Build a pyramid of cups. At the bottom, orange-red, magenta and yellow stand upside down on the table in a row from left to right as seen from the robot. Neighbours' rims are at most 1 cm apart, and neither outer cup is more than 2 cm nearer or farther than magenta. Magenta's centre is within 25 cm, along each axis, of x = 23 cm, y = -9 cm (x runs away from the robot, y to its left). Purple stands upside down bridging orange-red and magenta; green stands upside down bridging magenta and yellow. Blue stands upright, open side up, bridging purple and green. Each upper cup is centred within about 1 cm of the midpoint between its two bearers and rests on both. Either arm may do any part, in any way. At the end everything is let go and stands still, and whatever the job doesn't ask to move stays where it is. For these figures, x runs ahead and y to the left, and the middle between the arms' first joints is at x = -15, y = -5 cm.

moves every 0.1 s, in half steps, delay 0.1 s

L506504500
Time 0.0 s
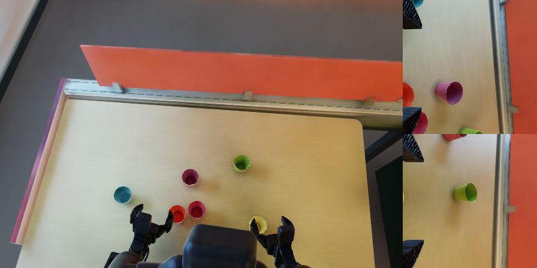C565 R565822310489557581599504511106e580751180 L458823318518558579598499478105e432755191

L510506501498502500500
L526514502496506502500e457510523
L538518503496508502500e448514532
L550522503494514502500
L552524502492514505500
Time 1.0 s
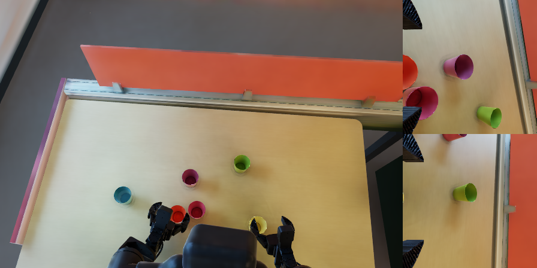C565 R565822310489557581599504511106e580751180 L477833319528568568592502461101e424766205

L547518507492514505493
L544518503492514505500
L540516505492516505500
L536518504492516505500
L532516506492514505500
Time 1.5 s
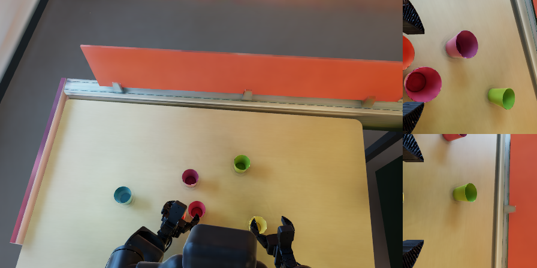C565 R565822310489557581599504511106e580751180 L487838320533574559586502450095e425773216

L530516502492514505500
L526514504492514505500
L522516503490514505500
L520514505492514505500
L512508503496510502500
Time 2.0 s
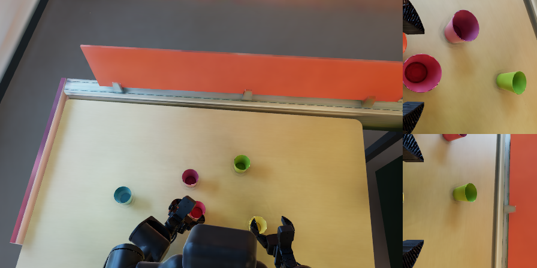C565 R565822310489557581599504511106e580751180 L494842320536580549580501439095e425778226

L508508501496508502500
L508512499492510505500
L508510501494510504500
L506508504496508502500
L506512500494508502500
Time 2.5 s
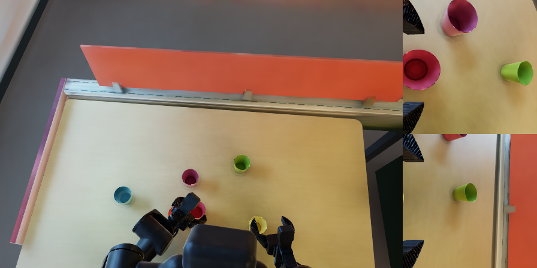C565 R565822310489557581599504511106e580751180 L496844321537582543575500434095e424780233

L504512502496506502500
L502510502
L502506498
hold
hold
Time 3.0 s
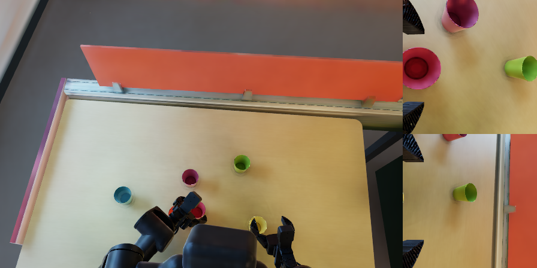C565 R565822310489557581599504511106e581751180 L496846321538583540573500432095e425780237

hold
L504522504
L509544509
Re537494508 L509554509
Re545494509 L513554509
R498502498 L508540505
L506526502
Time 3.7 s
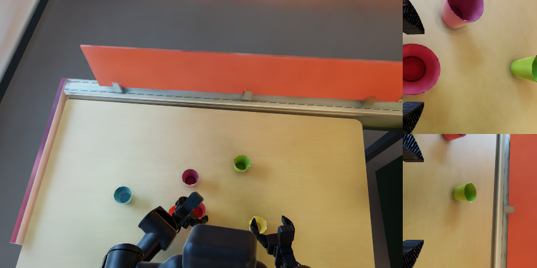C565 R565822310489557581599504511106e585750181 L498858323537584540573500432095e426781238

L504512502500502500468
Re535494508 L504504502500502500468
Re533494508 L502500502500500500473
L500500500500500500488
R492500503500500504500 L500498500500500500487
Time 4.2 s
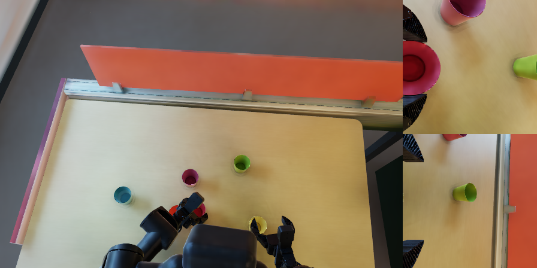C565 R565822310489557581599504511106e588750182 L499859324538584540573500431075e427782239

R486500507498502506500 L500494500500500500487
R473500518497502514500 L500484500496496496490
R460494527497502520500e508530524 L500474502493494490490
R452492535498502526500e508536530 L501468508491490479490
R446492538496502532500 L499468510486484469490
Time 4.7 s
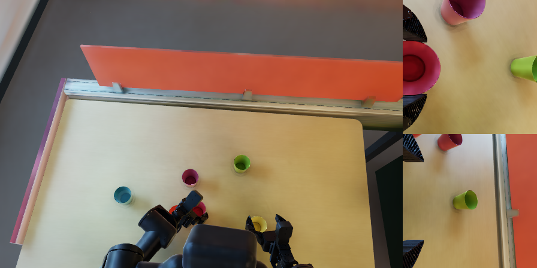C565 R557823314481558579598520509106e586755185 L499855323543582537574491434075e427782238

R448494538494504534490 L495468514484482467490
R450496537494504534490 L493468517482482467490
R452496537494504534482e507538540 L491468517482482469490
R454496537494504532486e515534541 L489472517482482469490
R456500533494502532482 L491472517484482469490
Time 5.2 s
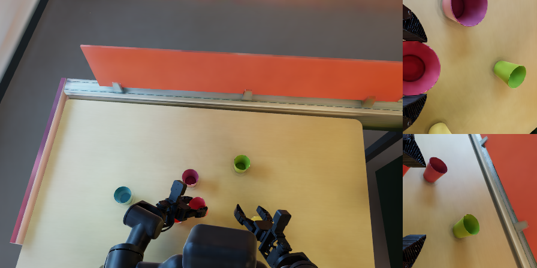C565 R543822322465553577586551504089e583765193 L500846326562572531575458449075e430782236

R456500531492502535488 L491474519484482469490
R462500529492504533493 L493472517482482467490e507504508
R468498530494504532500e517522537 L491472521482482467490e503502512
R470502524492504535500e529518536 L488476523482482469490
R471508520490502531500 L491474521482482469490
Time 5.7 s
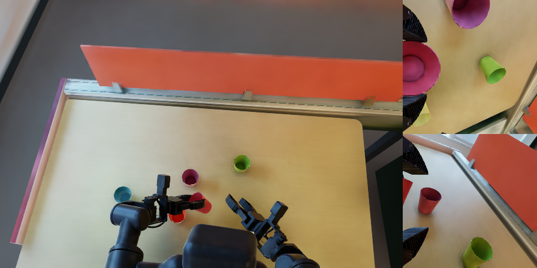C565 R531821329450543575564577498078e581772201 L499839330577556531564430469075e432783237

R471506518492502533500 L493472520482482469490
R473502520492502535500 L494472522482482467490e495502514
R479506515490504533500e522512531 L494472522484482467490e487498515
R483504517492504533500e530508530 L485480521482484471490
R481510509490500531500 L491476521482484469490
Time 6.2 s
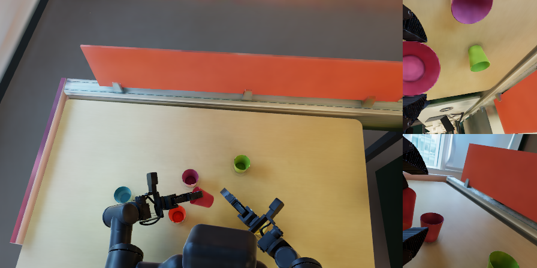C565 R523820333440530574536593492078e582776207 L498832334586538535543410490075e434784240

R483510509490502533500 L494472522482482467490
R489508511492502531500 L493474520484482469490e494500506
R490510507492502527500e522506525 L493478519486486473490e482496503
R496508506493502520500e530502522 L493492509487492483490
R496512500493500513500 L498490506489492485490
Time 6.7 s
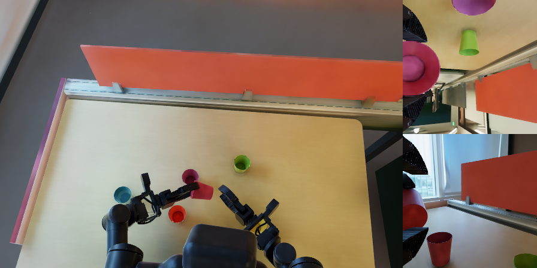C565 R519820335435516574509599487078e583778212 L498826338588521542520402507075e435785242

R498510502495500508500 L497484510491490483490e488496497
R498506502497500508500 L497488508491490483490e478494496
R498506502495500508500e523500514 L498498502491494487490
R498506502494500506500e525498514 L502496500491494487490
R498510502496498504500 L500492504491494487490
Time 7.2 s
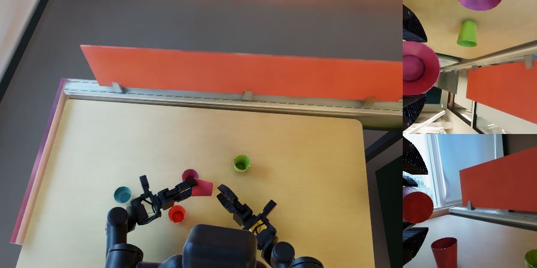C565 R517820335434512574500599484078e584779215 L497822340587512547505401515075e434784242

R500508500 L498494502495496492490e480494497
R504508500 Le476494498
R504506500 L502504494
R506506500 L504500498
R506506500
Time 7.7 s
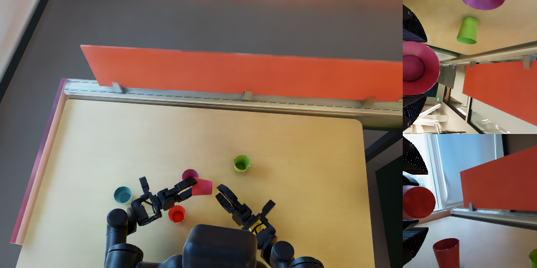C565 R517820336434511574498599484078e585779216 L497822341587510549501402518075e433784241

R504506500
R502504502
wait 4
R482500507
R463502517
R457498519
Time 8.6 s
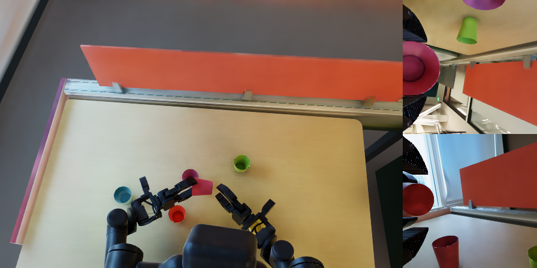C565 R514822337434512574499598483078e585779217 L497822340587510549501402518075e432784241

R465498516 Le476492500
R481498509500502502468e509502515 Le470492500
R492500503500502502468e521498511 L500506494
R496502496502498498474
R496498498502498500488
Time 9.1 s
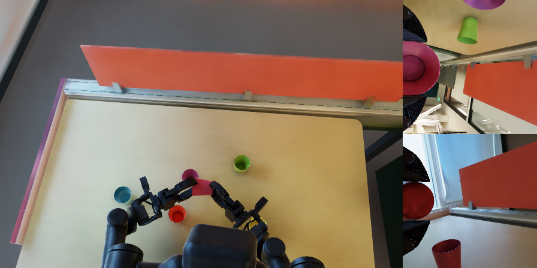C565 R510822339434512575498598483058e584781220 L497822340587510549502402517075e429783241

R496498498500498500488 L498500500500500500520
R496498498500500500488 L498500500500500500520
R502498498 L490500501500500500516
R506498498e516496505 L484500499500500500507e472490502
R512504495502498494490e526494506 L464502494e462486499
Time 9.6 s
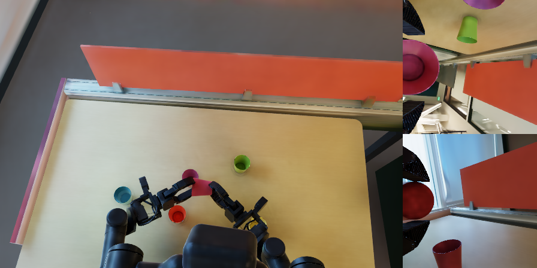C565 R510822339434512575498598483058e586780221 L495821341587509549501401517094e427782241

R512508493503494488490 L451506487
R506514494506492478490 L441504488
R499522492510488467490 L437502490
R494520494512486465490 L437504490
R492518497512488467490 L441504490
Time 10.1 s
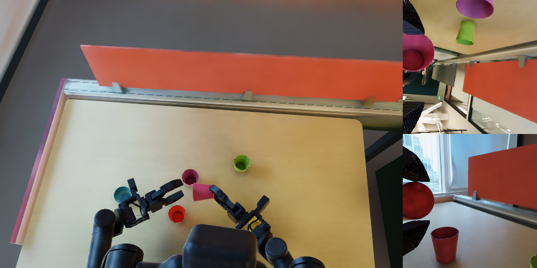C565 R511827336432523570522597490058e591779222 L482821338587509548501401517094e418778241

R488518497512488467490 L445504492
R486518495510488465490 L449504491
R486516497512488465490 L451504491
R484514497512486467490 L455504493
R484518497510486467490 L459504493
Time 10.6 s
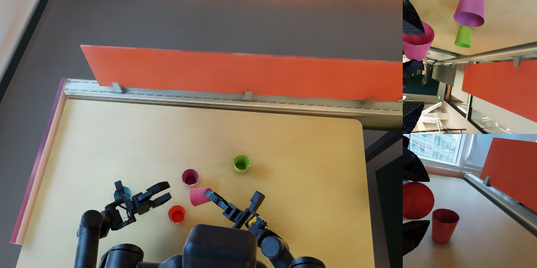C565 R508833335434538565552585503058e593779226 L471821336587509548501401517094e412775241

R484516497512486465490 L461504493
R482516497512486467490 L464504494
R482516497512488467490 L466504494
R482518497512488465490 L470504496
R480516497510486467490 L472504496
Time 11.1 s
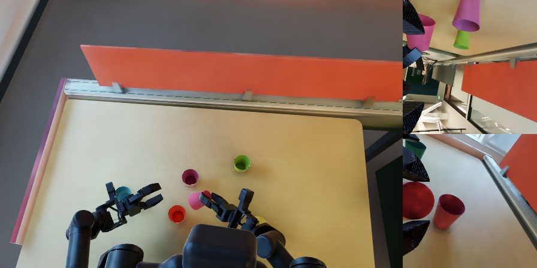C565 R505840334442553562576563518058e593780231 L463822334587509548501401517094e408772242

R480514499510486467490 L476502496
R482514501512488467490e483510521 L478500497
R480514499512486467490e481510521 L480502497
R482514497510488469490 L482502497
R488504503507492481490 L488502499
